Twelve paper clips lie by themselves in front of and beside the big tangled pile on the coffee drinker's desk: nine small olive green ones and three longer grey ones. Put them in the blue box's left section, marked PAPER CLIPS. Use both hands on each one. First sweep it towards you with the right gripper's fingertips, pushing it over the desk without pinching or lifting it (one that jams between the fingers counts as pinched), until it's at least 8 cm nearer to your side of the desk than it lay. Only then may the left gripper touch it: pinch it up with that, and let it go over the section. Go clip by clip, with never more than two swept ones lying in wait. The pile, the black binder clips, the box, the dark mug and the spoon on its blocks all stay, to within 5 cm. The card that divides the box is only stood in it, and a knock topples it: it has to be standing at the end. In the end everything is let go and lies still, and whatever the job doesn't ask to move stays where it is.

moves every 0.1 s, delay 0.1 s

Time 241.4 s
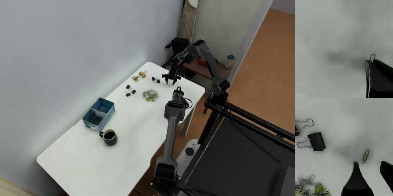C550 R544775514492600502599508489041 L543776433500600501543501410005

L420478492503489499495
L418477491503487500495
L418477490503486500495
L419477490504486500495
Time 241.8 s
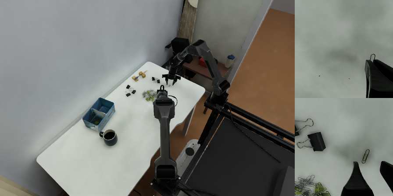C550 R544775514492600502599508489041 L517770429500600500556500417005

L418477489503486500495
L418477488503485500495
L418476486503485500495
L419475485502485500495
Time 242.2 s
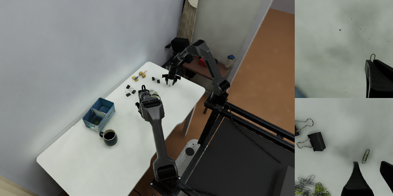C550 R544775514492600502599508489041 L490765424499600502570502428005

L419474486502484500495
L419474487502485500495
L420475486501485500495
L420481487503486501495
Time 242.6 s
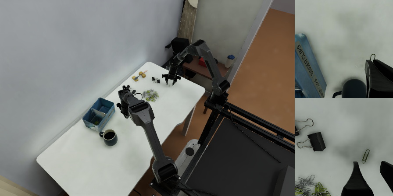C550 R544775514492600502599508489041 L462757420497600504582505443005

L421486488505487502495
L422490493509489505495
L422492498511491507495
L431495503511495509495
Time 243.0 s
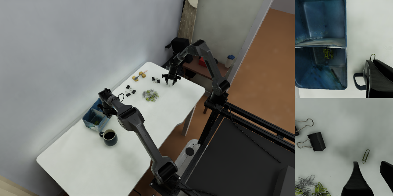C550 R544775514492600502599508489041 L435753418491599510589512457005

L440497505511498510495
L458498505509501509495
L470498505508502508495
L482496506506501505495
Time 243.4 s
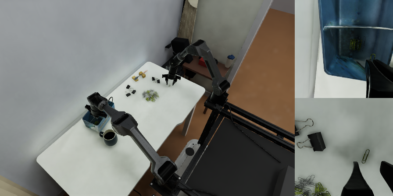C550 R544775514492600502599508489041 L417754418482597518589524461005

L489495506505501503495
L494495505503500502495
L496496503
L496496503
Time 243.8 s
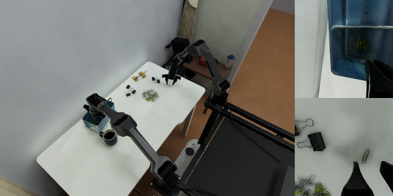C550 R544775514492600502599508489041 L414754419479596521588527461005

L496496502
L496496502
L497497502
L498497501
L499498501
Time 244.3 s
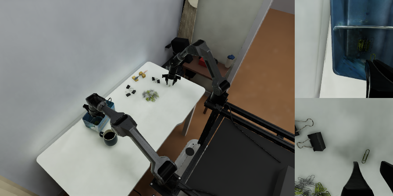C550 R544775514492600502599508489041 L414754419479595522588529462005

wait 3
R500502500500497500500
R500503501500495500500
R500507501501490499500
R499509501501486499500
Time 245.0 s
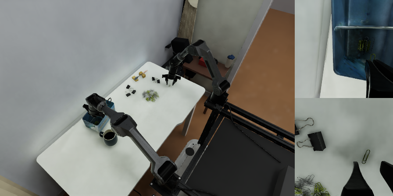C550 R544775514492600502599508491041 L413754419478595522588529462005

R499512501501485500500
R499513501501485500500
R498512502501490500500
R498510503501494501500
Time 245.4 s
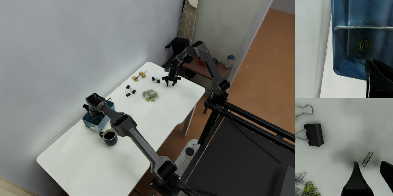C550 R544779513493600500600507506041 L413754419478595522588529462005

R494506502
R491503502
R487503501
R485503499
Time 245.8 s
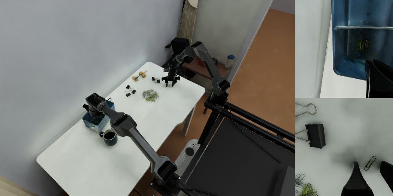C550 R543780514492600500599508509041 L413754419478595522588529462005

R482503496
R480502494500498499500
R480503492499491499500
R482503491499485499500
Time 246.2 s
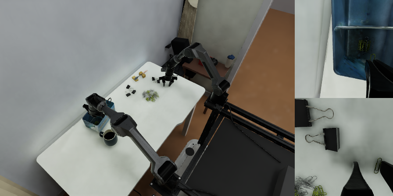C550 R536780515491600501599509510041 L413754419478595522588529462005

R486503490500476498500
R489503489500470498500
R491503488500467498500
R492503487500465499500
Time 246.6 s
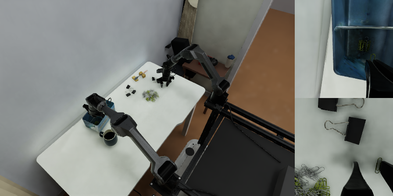C550 R532780513492600499594508533042 L413754419478595522588529462005

R493503486500465499500
R493503485500465499500
R494503484500465499500
R494502483500465499500
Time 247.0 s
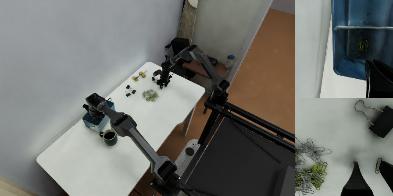C550 R529780509493600497575507566042 L413754419478595522588529462005

R496502482500465499500 L500504500
R498502482500465499500 L500509500
R501501481500465499500 L499520500500501500495
R503501480500465499500 L500531500
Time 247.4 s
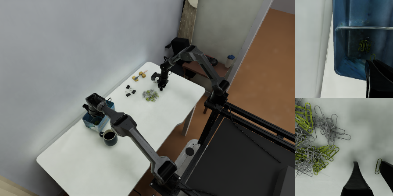C550 R527780505495600495545507589042 L413754420477595523588530462005

R502501475500471499500 L501541498
R502501470500476499500 L503547497498500497495
R501501465500482500500 L503540496498500498495
R501501462500486500500 L502531497
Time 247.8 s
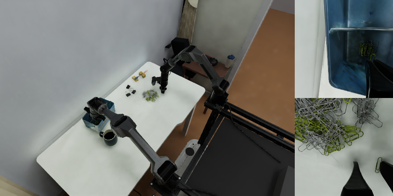C550 R529780497498600493516507598042 L413763420478595523587530462005

R501501461500488500500 L500516498499500499521
R501501461500489500500 L500507498499500499521
R503501460500489500500 L501501497499500499514
R504501461500489501500 L502499496
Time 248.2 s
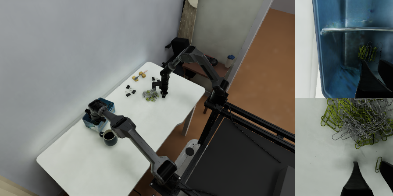C550 R529780485499600493504507600042 L413767420478595524587530462024

R505501461500489501500 L503492495
R506501461500489500500 L503485495
R508501461500490499500 L503475496
R509500462500490498500 L503470496
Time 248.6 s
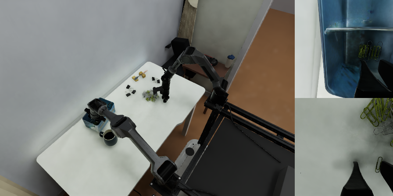C550 R530780473500600493492507599042 L413764420478595524587530462025

R511501462501490497500 L506471496
R512501462501490497500 L508473497498501498500
R513500463501490497500 L515481499497502497500
R514500464501489496500 L522490499495503495500
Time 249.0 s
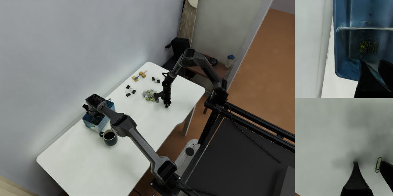C550 R533780461503600493482507598042 L413754420478595524587530462025

R515500465501489496500 L532497502494504494500
R516500465501489496500 L539502503493504493500
R518501466502489496500 L547506503492505492500
R518500466502489497500 L551507503491506491500
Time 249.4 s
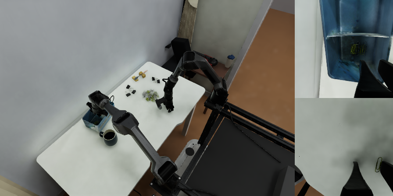C550 R536780450508600494471508595042 L421752421483597520587524456025

R520500467502490497500 L555509503491506492500
R519500468501490497500 L557510503491507492500
R518500472501491497500 L558513504491507493500
R517500476501491497500 L558514504491508494500
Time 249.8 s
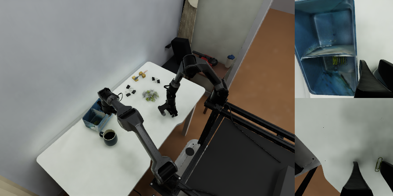C550 R541780439512599497461507592042 L438754423492599513584514448025

R514500482501493498500 L557514504492508495500
R512500486501494499500 L557514503492509495500
R507494493501496501500 L555513503494509497500
R504489499500498502500 L555513503496509499500
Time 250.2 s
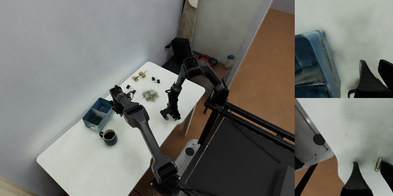C550 R545780433515599499455508589042 L456758425499600506579504438025

R503484509499501503500 L555512504498509500500
R502481516499503504500 L554512506499509501500
R505482530499508503528 L553512506500510501500
R508483539499512503528 L552513505500510501500
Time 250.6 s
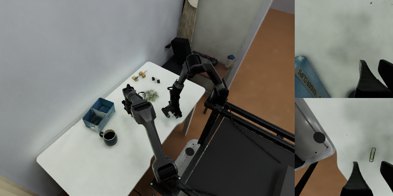C550 R547776436513599498457507590048 L474761427501600504572502430025

R511480551499519504515 L552513504499510501500
R513475558499525506500 L553513504499509501500
R513470564499529508500 L553512504499509501500
R514467566500531509500 L553513503499509501500
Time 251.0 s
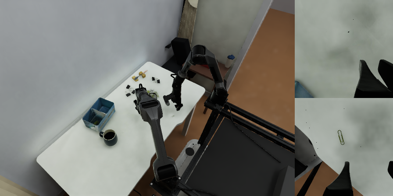C550 R549769454507600494481507598069 L492765430501600504563503423025

R514467563500529507500 L553514503499509501500
R515469558500527504500 L553516502499508501500
R513473548499521501500 L553518500498508501500
R509476542500517500500 L553520499497508501500
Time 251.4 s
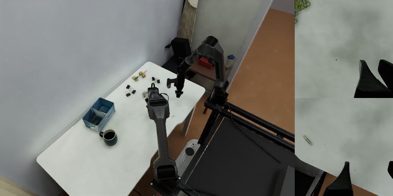C550 R553759476498600493515507599069 L510766433501600506555505417025

R506482531500511500500 L552520499497507501500
R505486522501506500500 L550518501498506501500
R503491512 L544516501498505501500
R501494506 L539515500498504501500
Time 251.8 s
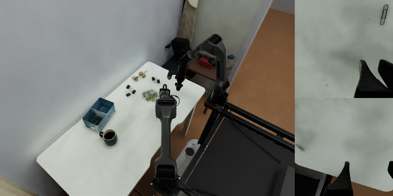C550 R555754486497600493529508596069 L527771434502600506548504412025

R500496503 L524512498497502501500
R500497502 L510509495497500501500
R500497502 L501507493496500502500
R500497502 L498507492496500502500
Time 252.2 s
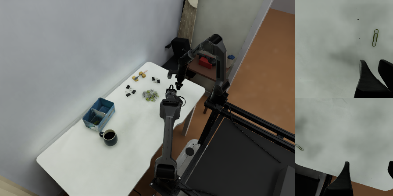C550 R555754486497600493529508595069 L535772436503600507545505411025

R500497502 L498507492497500502500
R500498501 L498508492497500502500
L499507493497500501500
L500505494
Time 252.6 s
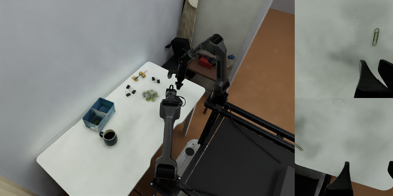C550 R555753487496600494528507596069 L535773436502600506546505411025

L500503495
L500501498
hold
hold
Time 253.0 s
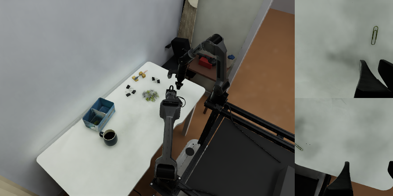C550 R555753487496600494528507596069 L534774435501600504546503411025

hold
L508502501
L516503502
L517503503
L515501504
L508499504
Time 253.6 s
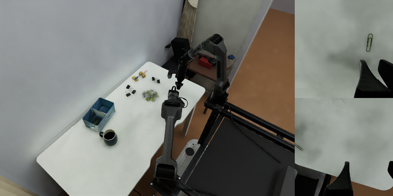C550 R555753487496600494528507596069 L539776434501600503545502411025

L503498504
L500498505
L500498505
L500498504
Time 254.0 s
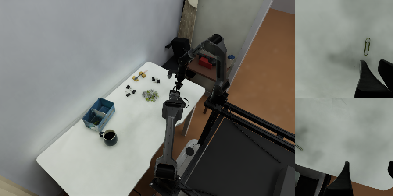C550 R555753487496600494528507596069 L540776434501600503545502411025

L500498503
L500499502
L500499502
hold
hold
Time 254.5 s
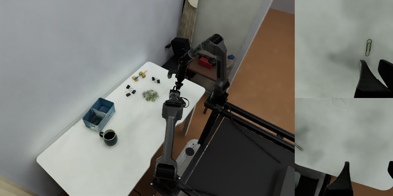C550 R555753487496600494528507596069 L540775435501600504546503411025

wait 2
L502502501
L504504502
L507508504
L511511504
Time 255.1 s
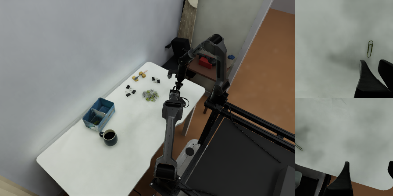C550 R555753487496600494528507596069 L541776436501600504546503411025

L511514503
L509515502
L505513500
L502510499
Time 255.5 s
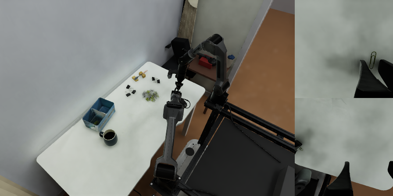C550 R555753487496600494528507596069 L543780437501600504546503411025

L502506499
L501505499
L501505498500500500475
L501505498499500500475
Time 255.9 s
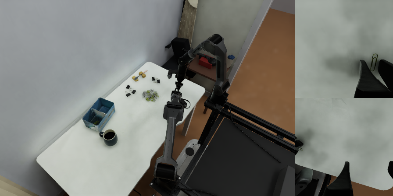C550 R555753487496600494528507596069 L544781438501600505546504411018

L501498497499500500489
L500491496499500500495
L491483495499499500495
L482475493499499500495
